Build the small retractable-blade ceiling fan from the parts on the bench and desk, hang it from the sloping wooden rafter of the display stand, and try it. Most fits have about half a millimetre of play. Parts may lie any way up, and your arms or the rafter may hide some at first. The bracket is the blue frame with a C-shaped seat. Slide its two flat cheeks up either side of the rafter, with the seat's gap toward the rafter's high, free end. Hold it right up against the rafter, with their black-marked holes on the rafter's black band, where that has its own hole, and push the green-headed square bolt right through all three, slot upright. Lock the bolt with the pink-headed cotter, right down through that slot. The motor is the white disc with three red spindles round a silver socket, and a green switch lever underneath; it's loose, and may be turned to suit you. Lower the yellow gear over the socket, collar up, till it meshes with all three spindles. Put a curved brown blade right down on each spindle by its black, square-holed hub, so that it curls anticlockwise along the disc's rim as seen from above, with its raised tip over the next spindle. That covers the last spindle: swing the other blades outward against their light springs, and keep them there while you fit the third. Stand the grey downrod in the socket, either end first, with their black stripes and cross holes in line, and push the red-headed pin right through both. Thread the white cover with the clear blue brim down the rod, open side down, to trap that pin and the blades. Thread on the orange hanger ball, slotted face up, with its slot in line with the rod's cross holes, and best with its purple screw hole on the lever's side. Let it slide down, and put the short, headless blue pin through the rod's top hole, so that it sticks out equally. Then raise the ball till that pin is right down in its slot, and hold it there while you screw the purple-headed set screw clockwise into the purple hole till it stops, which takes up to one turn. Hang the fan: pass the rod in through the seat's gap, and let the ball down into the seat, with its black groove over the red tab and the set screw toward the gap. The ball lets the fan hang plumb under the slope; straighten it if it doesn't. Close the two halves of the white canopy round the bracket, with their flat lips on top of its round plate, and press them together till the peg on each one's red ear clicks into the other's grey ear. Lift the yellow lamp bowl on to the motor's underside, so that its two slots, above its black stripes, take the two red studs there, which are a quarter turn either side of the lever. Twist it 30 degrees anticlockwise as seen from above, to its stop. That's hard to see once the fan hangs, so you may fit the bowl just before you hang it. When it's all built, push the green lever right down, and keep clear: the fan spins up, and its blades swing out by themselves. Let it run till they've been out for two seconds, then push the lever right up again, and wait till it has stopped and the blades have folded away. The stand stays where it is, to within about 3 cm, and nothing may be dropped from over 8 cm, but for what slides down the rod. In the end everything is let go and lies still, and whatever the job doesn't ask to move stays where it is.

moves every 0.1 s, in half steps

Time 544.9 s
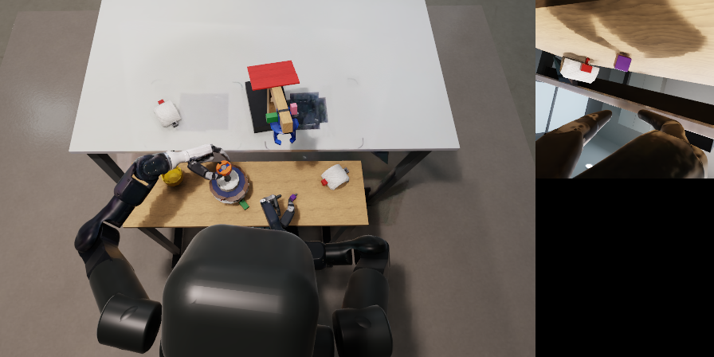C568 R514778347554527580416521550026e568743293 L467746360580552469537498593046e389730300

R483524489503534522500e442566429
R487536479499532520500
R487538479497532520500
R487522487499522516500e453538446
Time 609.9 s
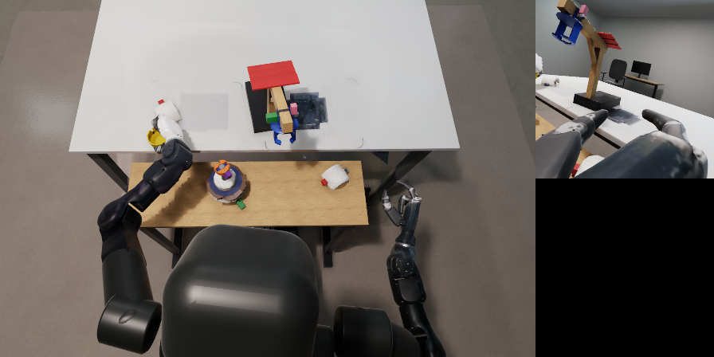C568 R587736341443486581581478554034e595742232 L411759394431570518524499597068e403727312

L500518500e517526489
L504522496
L502514496
L498504498
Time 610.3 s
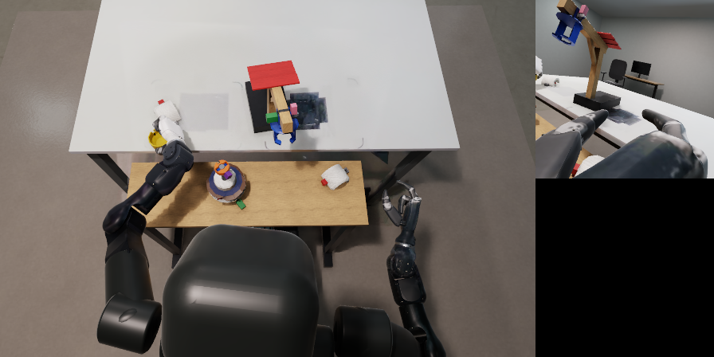C568 R587736341443486581581478554034e595742232 L411762393431571517524500597068e405730311

hold
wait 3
L500504500
L500510500
L500514500
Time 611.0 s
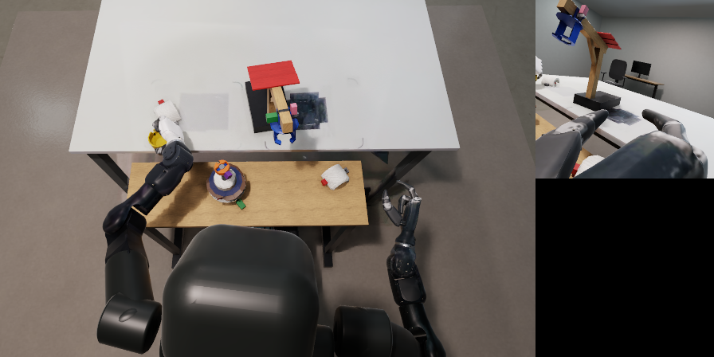C568 R587736341443486581581478554034e595742232 L411763393431570518525500597068e405731311

L502514498
L502514498498502500490
L502512498e510516491
L500510498e510514491
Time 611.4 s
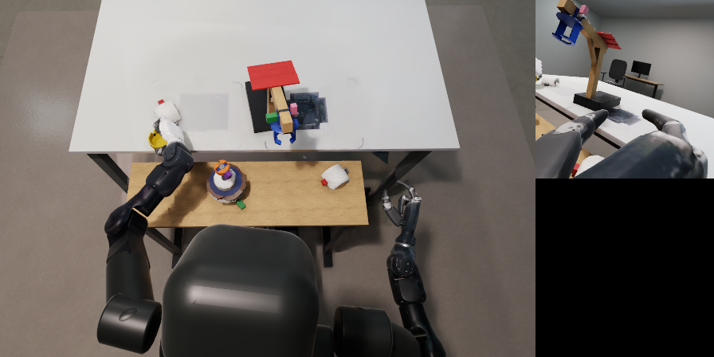C568 R587736341443486581581478554034e595742232 L410764393431570518525500597068e406732310

L504510496
L504506498
hold
hold
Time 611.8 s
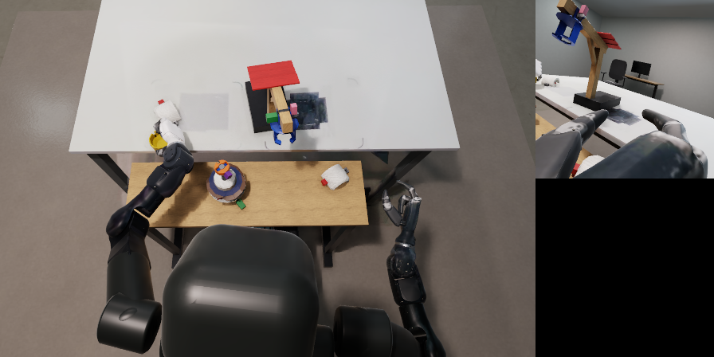C568 R587736341443486581581478554034e595742232 L411765393431570518525500597068e406733309

L502502500500500498520
L502502500500500498520
L500500500500500500515
hold
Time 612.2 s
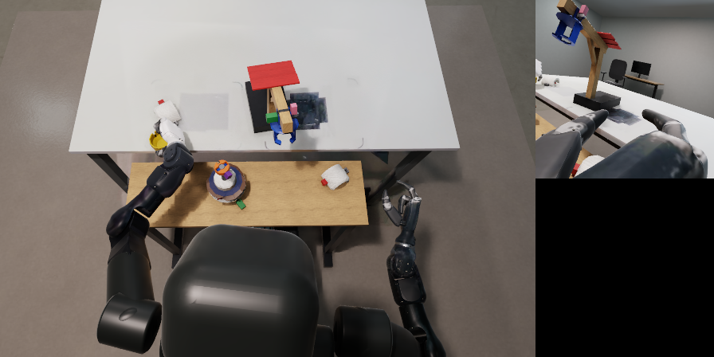C568 R587736341443486581581478554034e595742232 L411765393431571518525500597077e406733309

hold
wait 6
L502500500500500500511
L504500498500500500511
L514500497500500500506
